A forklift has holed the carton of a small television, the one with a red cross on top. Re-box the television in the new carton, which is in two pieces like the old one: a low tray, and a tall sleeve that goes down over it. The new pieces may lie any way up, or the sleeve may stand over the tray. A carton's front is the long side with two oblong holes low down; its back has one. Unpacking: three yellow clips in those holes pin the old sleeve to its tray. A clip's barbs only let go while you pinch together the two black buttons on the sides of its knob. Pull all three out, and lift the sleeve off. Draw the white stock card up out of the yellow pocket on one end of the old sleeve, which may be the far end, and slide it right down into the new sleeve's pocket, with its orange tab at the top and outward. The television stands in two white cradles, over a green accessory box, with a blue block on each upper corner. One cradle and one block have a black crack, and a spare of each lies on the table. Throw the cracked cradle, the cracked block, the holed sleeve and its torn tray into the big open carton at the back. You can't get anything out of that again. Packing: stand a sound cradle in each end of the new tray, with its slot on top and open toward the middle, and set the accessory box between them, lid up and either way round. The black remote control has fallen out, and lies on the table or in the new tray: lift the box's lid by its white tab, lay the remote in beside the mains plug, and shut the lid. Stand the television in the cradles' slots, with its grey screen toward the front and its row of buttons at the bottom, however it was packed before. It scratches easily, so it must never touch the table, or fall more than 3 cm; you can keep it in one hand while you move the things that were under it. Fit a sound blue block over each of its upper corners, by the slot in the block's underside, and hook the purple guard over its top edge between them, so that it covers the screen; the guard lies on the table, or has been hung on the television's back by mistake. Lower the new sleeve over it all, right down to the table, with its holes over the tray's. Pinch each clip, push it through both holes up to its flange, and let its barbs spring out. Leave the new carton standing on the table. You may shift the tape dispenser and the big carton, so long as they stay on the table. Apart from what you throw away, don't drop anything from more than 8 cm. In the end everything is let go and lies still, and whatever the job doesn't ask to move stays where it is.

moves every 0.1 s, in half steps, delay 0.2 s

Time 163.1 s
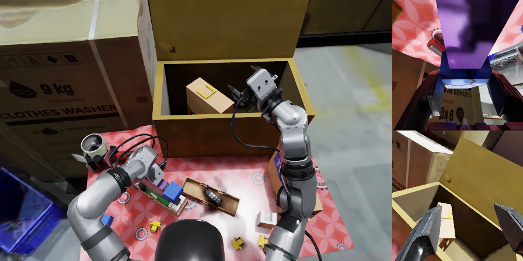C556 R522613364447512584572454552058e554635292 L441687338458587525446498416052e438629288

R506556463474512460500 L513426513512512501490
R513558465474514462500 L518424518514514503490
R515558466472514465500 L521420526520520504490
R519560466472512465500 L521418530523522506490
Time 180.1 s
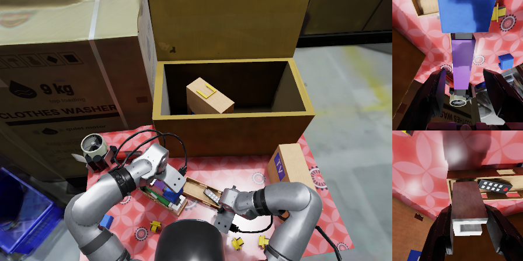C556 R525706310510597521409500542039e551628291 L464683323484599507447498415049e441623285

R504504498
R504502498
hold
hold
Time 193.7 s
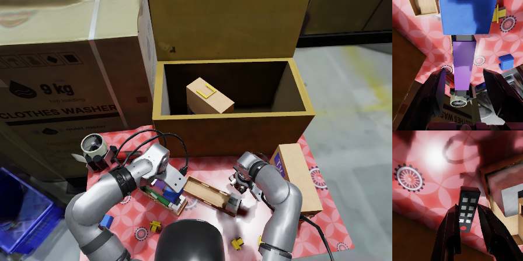C556 R539713329502600503427503432024e546638297 L465683323485599507446498416049e441623285

R527530485e525524493
R519522492500502500490
R510512497
R506514499
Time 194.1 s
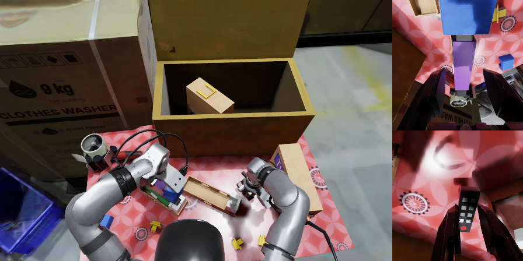C556 R545718324502600499424501435024e551641295 L465683323485599507446498416049e441623285

R502514502
R502516502
R500516502
R498516502
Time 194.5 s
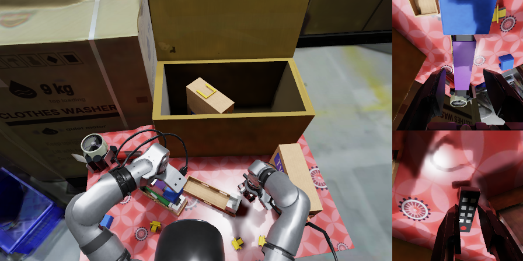C556 R546721324502600499424501435024e552643295 L465683323485599507446498416049e441623285

R498514502
R498510502
R500504502
hold
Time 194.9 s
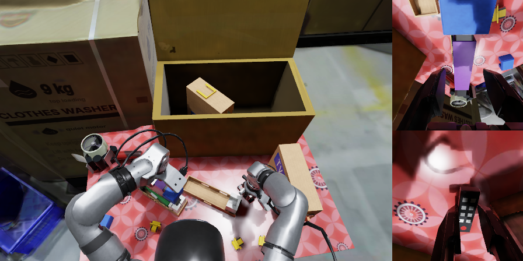C556 R546724324503600499424501435024e551644296 L465683323485599507446498416049e441623285

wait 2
R500500502500502502514
R500502500500502500510
R500500500500502500507
hold
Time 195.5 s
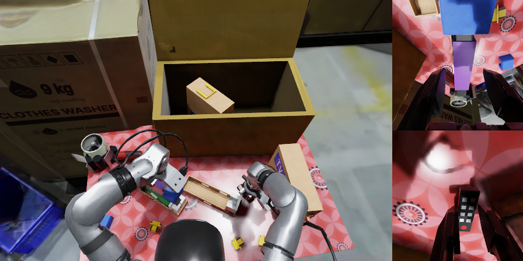C556 R546724324502600500424502435029e551645296 L465683323485599507446498416049e441623285

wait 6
L498516502
L496530502502502500500
L496528502
L494524503
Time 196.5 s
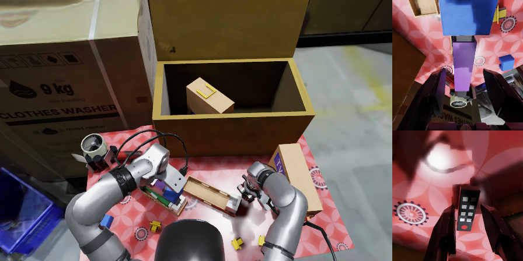C556 R546724324502600500424502435033e551645296 L465684323485599507446498416049e441624286

L492522505
L492522503
L494518503
L494516503
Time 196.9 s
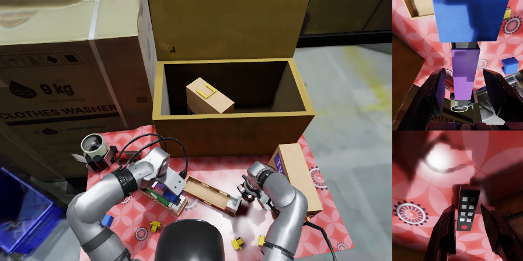C556 R546724324502600500424502435033e551645296 L464689323486599507446498416049e441625287

L494514505
L496510502
L496508502
L496510502
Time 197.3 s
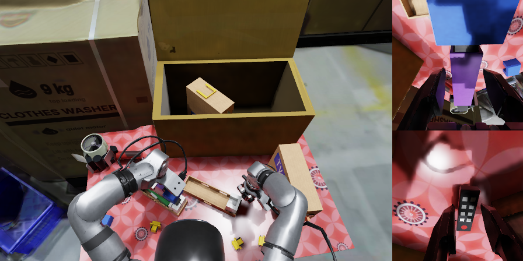C556 R546724324502600500424501435033e551645296 L464691323486599507446498416049e441627287

L496510502
L496506502
L498502502500500502460
L498502502500500502460
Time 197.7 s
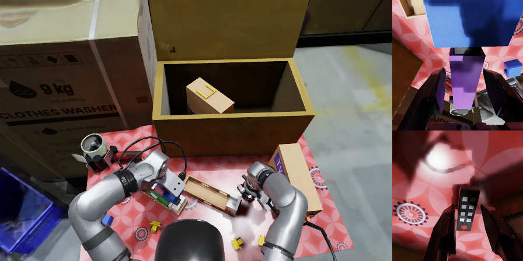C556 R546724324502600500424501435033e551645296 L463693323486599507446498416049e441627288

L498502502500500502466
L498502500502500500470
L496500500502500500470
L498500500500500500470
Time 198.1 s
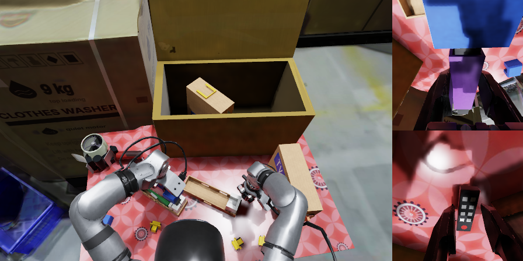C556 R546724324502600500424501435033e551645296 L464693323485599507446498416031e441627288

hold
hold
hold
hold
